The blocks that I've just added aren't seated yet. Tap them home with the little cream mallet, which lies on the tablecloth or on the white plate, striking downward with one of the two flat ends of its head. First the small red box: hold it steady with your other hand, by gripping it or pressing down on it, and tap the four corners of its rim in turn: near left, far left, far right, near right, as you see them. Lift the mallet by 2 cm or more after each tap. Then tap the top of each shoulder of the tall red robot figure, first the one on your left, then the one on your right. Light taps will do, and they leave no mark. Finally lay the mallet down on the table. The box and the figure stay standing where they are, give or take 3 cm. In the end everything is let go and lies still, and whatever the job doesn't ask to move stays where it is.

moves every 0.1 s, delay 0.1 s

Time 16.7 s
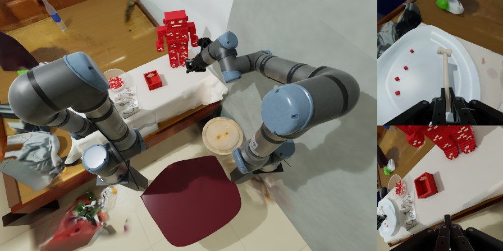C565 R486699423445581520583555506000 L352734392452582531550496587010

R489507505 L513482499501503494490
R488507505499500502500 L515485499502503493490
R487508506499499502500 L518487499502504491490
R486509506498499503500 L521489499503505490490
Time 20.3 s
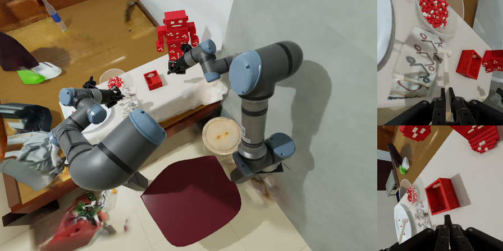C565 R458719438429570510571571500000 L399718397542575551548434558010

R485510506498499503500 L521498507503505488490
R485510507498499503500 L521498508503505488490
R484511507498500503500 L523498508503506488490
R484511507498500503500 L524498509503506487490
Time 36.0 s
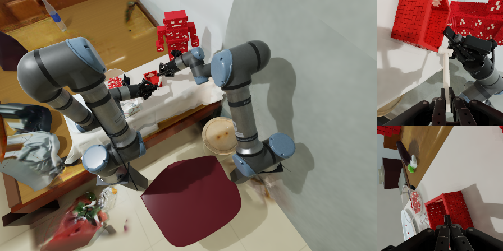C565 R440735447421561505560580497000 L445725417583533545517409537011

R501503499 L496460497
R501503499 L496459497
R501503499 L497464498
R501503499 L498478499
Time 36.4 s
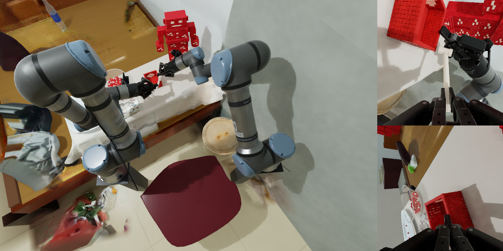C565 R440735447421561505560580497000 L444718416583533545517409538010

R501503499 L499488500
R501503499 L499494500
R501503499 L499497500
R501503499 L499498500
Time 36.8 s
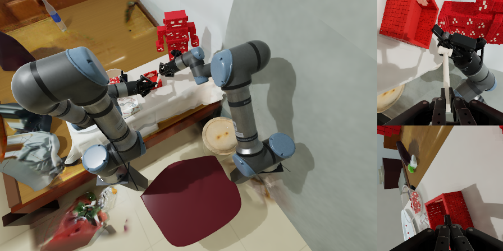C565 R440735447421561505560580497000 L444715416583533545517409537010

R501503499
R501503499
R501503499
R501503499
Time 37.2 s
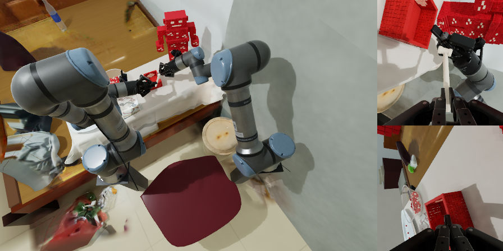C565 R440735447421561505560580497000 L443715416583533545517409537010

R501503499
R505491501 L497487501499498500490
R509478503 L494473502499496500490
R523462498501500496500 L492451507499491500490
R535446493504500493500 L491433513500487500490
R548441482506500489500 L497423524500484499490
R557441474508500486500 L504418533500481499490
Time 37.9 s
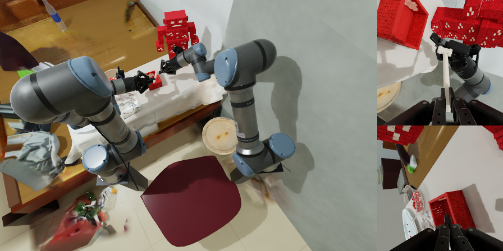C565 R446726447423564506564577497000 L441703418579534551514409539010

R563443467509500484500 L514420544500480499490
R550458472508500487500 L514439536500485499490
R551459470508500487500 L520442542501484499490
R553458468508501486540 L525446548501484499490
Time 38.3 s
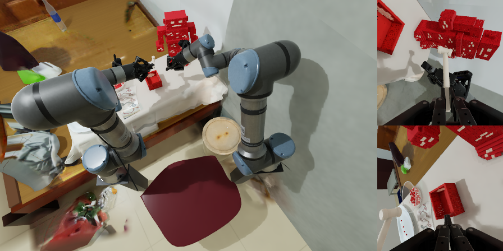C565 R459713440431572510572569503000 L444686427571534562508409541010

R559454465509501485540 L530446557501483499490
R551460469508501486540 L527455551501485499490
R542468475506500489540 L523464543501488499490
R532476480505500491540 L518473533500491499490
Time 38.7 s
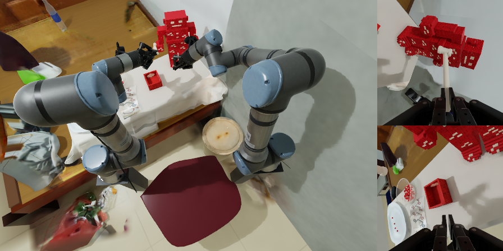C565 R471703433440578516580560506023 L450674440563533570503409541010

R525481485504500493540 L514480527500493499490
R522484487503500494540 L511484523500494499490
R520485488503500495540 L510487522500495499490
R519485488503500495540 L509488521500495500490
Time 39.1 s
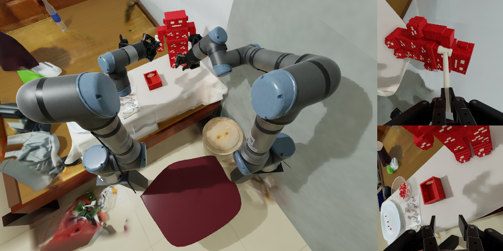C565 R477699430444581518583555508054 L453669446559533574499409541010

R518486489503500496534 L509489520500495500490
R518486489502500496519 L508490521500495500490
R518486489502500495509 L508491521500495500490
R518486489502500495506 L507492522500496500490
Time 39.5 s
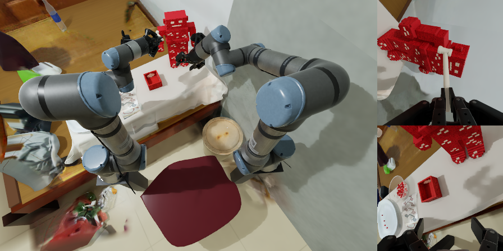C565 R482696428447583520585552509085 L455667451556533576498409541010

R518486489503500495500 L507493523499496500490
R518486489503500495500 L507493523499496500490
R518486489503500495500 L507494523499495500490
R518486489503500495500 L507494523500495500490
